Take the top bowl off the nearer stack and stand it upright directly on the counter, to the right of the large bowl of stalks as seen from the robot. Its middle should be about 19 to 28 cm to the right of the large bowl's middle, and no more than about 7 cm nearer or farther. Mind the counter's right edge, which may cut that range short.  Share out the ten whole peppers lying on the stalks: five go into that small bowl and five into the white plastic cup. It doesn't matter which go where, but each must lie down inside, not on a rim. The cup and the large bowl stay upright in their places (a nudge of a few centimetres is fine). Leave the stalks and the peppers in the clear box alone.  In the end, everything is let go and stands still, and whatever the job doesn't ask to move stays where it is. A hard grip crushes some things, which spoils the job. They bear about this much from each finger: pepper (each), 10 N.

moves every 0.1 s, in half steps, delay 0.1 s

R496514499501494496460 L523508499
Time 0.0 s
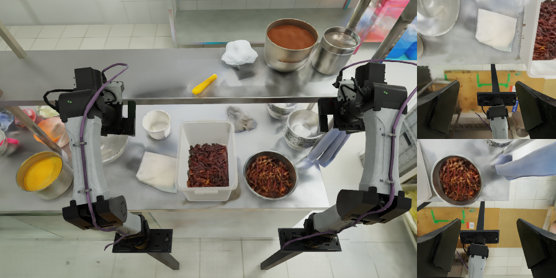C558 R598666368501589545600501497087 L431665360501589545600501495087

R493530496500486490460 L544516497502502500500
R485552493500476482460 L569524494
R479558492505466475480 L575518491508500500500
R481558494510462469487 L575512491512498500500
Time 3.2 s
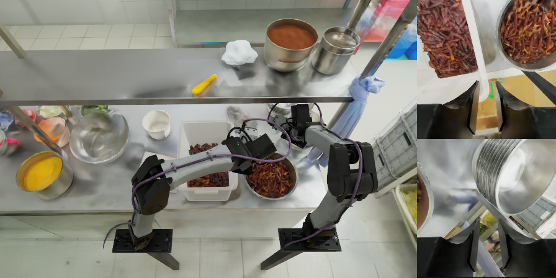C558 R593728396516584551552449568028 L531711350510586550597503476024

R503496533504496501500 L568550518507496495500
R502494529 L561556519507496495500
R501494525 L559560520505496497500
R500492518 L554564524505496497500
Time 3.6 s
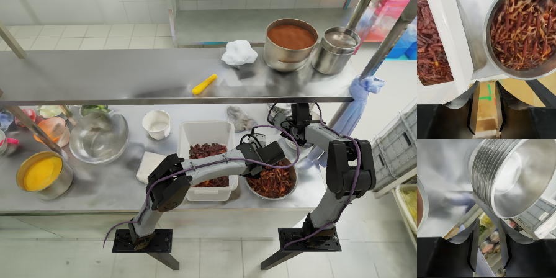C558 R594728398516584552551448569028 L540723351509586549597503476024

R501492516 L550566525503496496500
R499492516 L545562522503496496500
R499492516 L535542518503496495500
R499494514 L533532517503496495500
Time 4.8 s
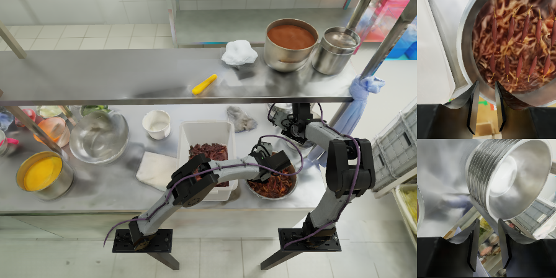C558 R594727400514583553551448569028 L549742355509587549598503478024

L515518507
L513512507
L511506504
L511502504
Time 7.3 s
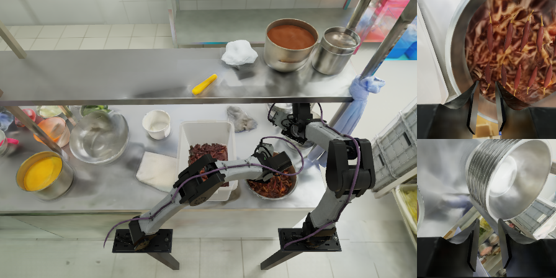C558 R594727400514583553551448569028 L552748358508587549598503480024

L506536509
L505540505
L504532503
L498532500
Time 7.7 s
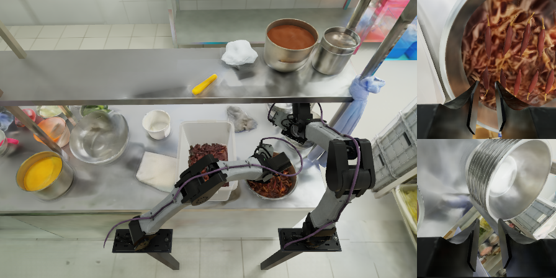C558 R594727400514583553551448569028 L553752359509586550598501480024

L491540494
L488546491
R500514508497500504500 L489540492
R501528515495500505500 L491530492
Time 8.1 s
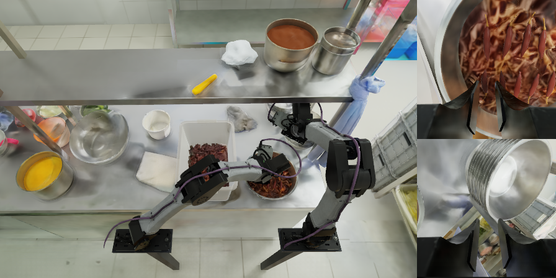C558 R594727401514584553551448569028 L553755359509586550598501480024

R502540521491500506500 L493522494
R502546521488500508500 L493518494
R501544523490498510500 L493518492
R500542518490498510500 L493518492
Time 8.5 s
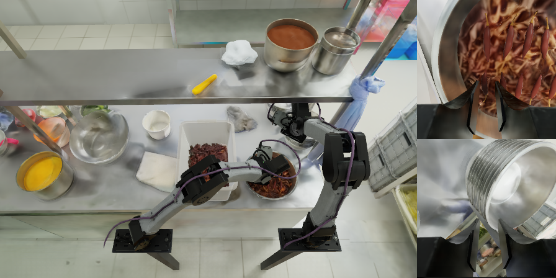C558 R595734406512586549553452570028 L553756359510586550598501480024

R498530508490498508500 L493514494
R496516499493498505500 L497508495
R496514491493498505500 L498506498500502502484
R497514487493498503500 L498504498498502502484
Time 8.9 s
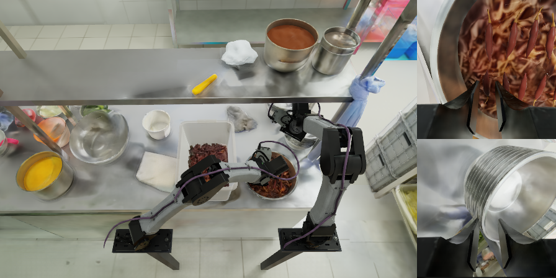C558 R595736408510587549554454571028 L552757359510586550598501480018

R497514487493498503500 L496502497497502504490
R497514487493498503500 L495504495
R497514487493498503472 L495480495
R497514487493500503472 L495456495
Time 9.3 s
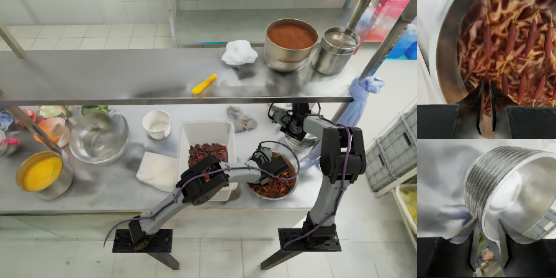C558 R595736408509587548554455571013 L553757359510586550598501479008

R499510487494500501487 L495428495
R506502493 L493398496500500500500
R506502493 L494372499
R506502493 L499346506510502492500
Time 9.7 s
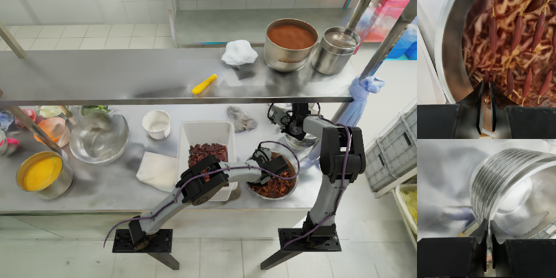C558 R594737407507588547553457573004 L549755357506588546597505478008

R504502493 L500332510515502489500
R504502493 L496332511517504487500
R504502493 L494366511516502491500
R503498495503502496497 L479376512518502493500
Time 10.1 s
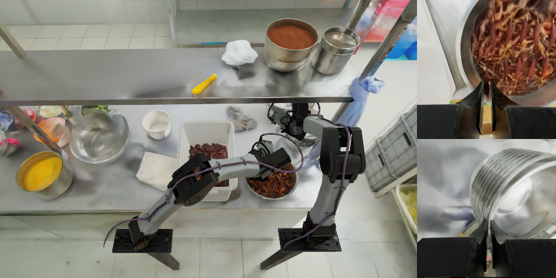C558 R594737407507588547553457573004 L550737357511586549597501476008

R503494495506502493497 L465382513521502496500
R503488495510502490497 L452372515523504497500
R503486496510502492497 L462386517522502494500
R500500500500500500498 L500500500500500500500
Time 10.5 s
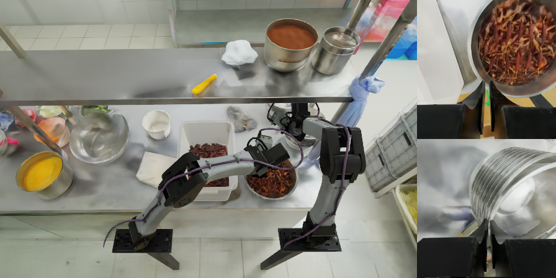C558 R594738407509587549552454572003 L545727356514584552596501472006

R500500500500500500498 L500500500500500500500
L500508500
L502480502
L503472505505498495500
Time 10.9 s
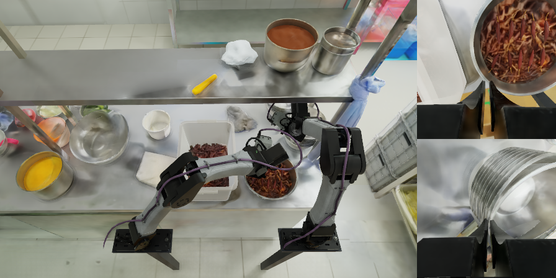C558 R594738407509587549552454572003 L545730356512585551596503472006

L503472505505498495500
L507478506503506496517
L511482508502514498517
L516490510500526502511
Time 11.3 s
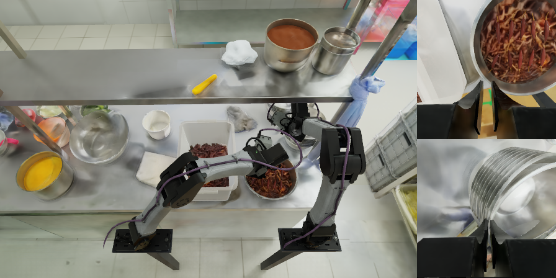C558 R594738407509587549552454572003 L545730355512586550595504470023

L523498515497536504500
L531504519495544503500
L536510522495548503500
L538514522495550503500
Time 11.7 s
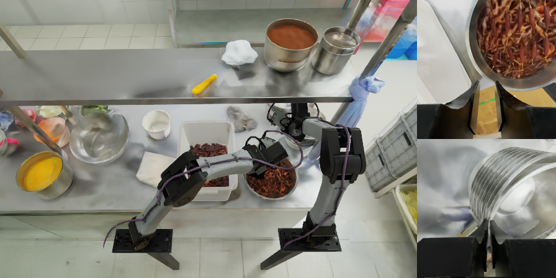C558 R594738407509587549552454572003 L545733355516589543588507452023

L541516521495548503500
L537516518498536500500
L529514516501524496500
L522510513503514495500
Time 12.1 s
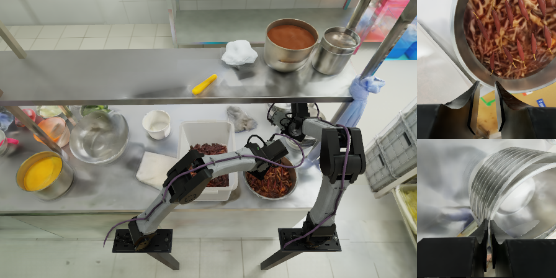C558 R594738407509587549552454572003 L547738356520591536576508436023

L521508515504508493500
L518512514503506495500
L514518513501504496500
L510522512
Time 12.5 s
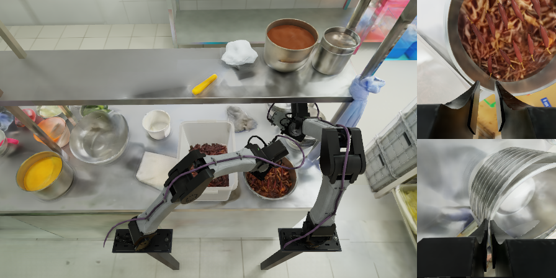C558 R594738407509587549552454572003 L549739356522591535574508433023

L510518512
L510510512
L508508510
L506506509
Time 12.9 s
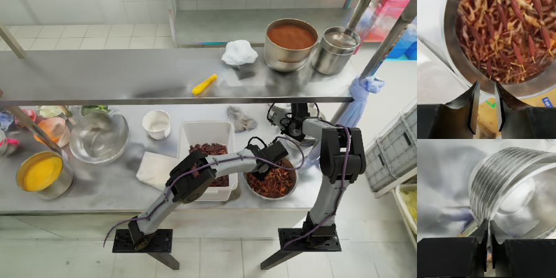C558 R594738407509587549552454572003 L549741357523591535573508432023

L504506509
L504506509
L504506509
L503504507
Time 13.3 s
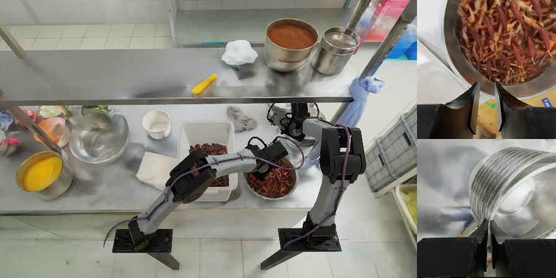C558 R594738407509587549552454572003 L549741357524591535573507433023

L501502504
hold
hold
hold
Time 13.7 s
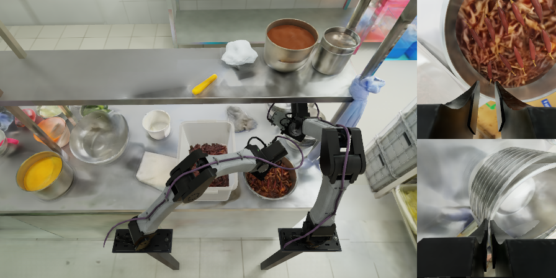C558 R594738407509587549552454572003 L549742358524590536574507433023

hold
L504516499502502498500
L506534499503502496500
L506552499
L510558502
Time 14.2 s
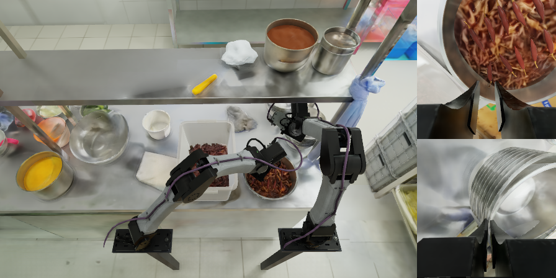C558 R594738407509587549552454572003 L549746357524590536573507433023

L510550500
L507540497500500498500
L508526500
L510520500
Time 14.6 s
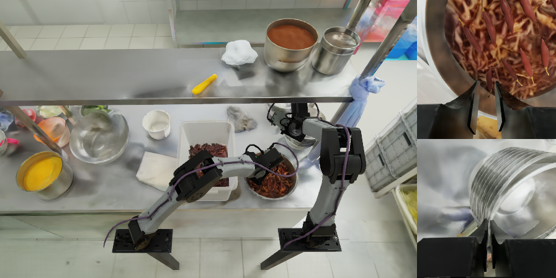C558 R594738407509587549552454572003 L549754357524590536573507432023

L505522497
L500524492
L500520492
L503510495
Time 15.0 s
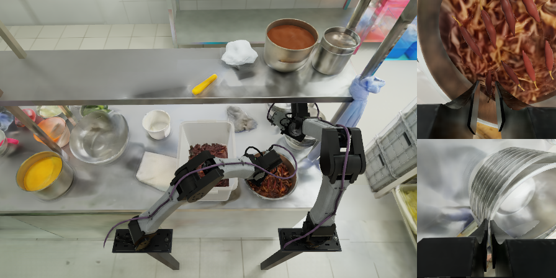C558 R594738407509587549552454572003 L548757357524590536573507432023

L505504497
L505506495
L503506495
L503506495
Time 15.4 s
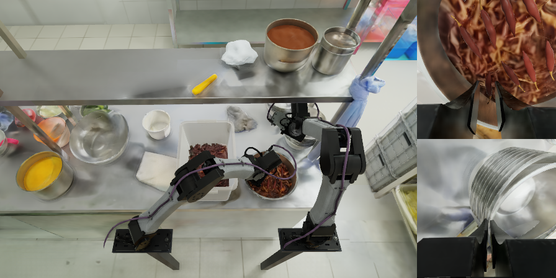C558 R594738407509587549552454572003 L549757357525590536573507432023

L501504494
L501504496
L500504498500500502485
L498502498500500502485
L498502498500500502491
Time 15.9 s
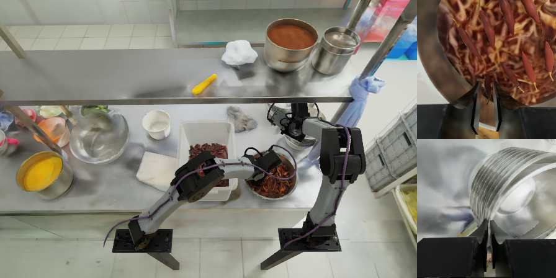C558 R594738407509587549552454572003 L549757357526590536573506432008

L496502499
L494480499
L495458497
L493428496
L493398496500498502500
L494376499502496498500
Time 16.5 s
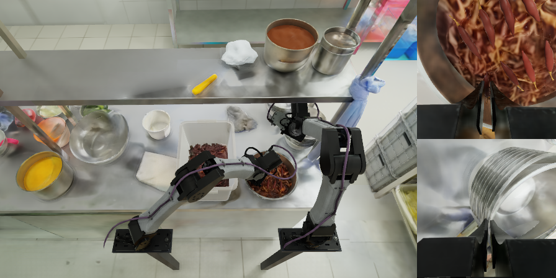C558 R594738407509587549552454572003 L548757356523591534573507432008

L495352503508490491500
L495336505511484486500
L494334509515478485500
R500490498502500498498 L487340512520468482500
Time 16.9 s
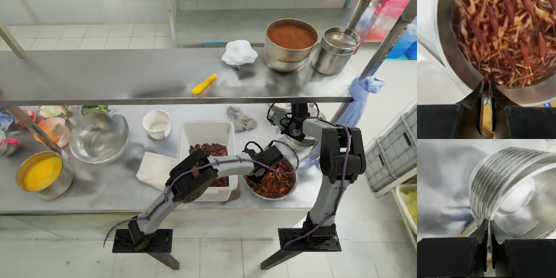C558 R594738407509587549552454572003 L546743356522591536576507436008

R501482496505502495498 L481346512524462481500
R501482496505502495498 L483374511522468484500
R505470495517504487498 L473380511522466484500
R505458495529504479498 L461386510522460484500
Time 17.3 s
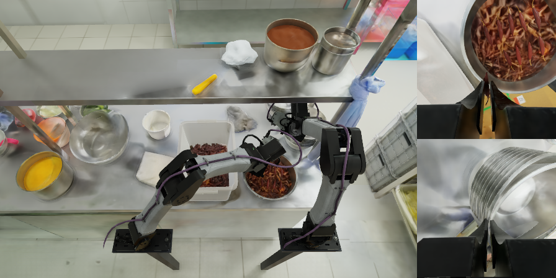C558 R594738407511586550552453571003 L546729358523586546585505448008

R503440496538504473498 L443388511524460484500
R503428505545506469498 L432384512524460483500
R513418507548512467498 L421396514524466484500
R514414509550516465498 L414408519521470486500
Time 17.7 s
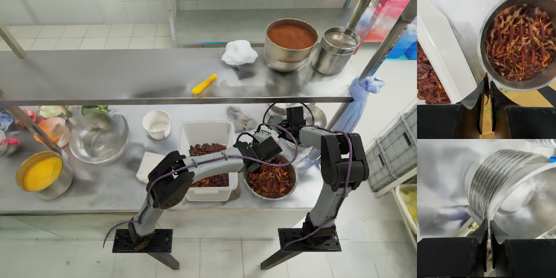C558 R591734404517577562544438565003 L539720358518581555593504463008

R522424513540516474498 L437430518519480490500
R506428509535516481498 L442438525517484489500
R495430505531516486498 L447444528517486487500
R486434497529516488498 L444444525517488487500
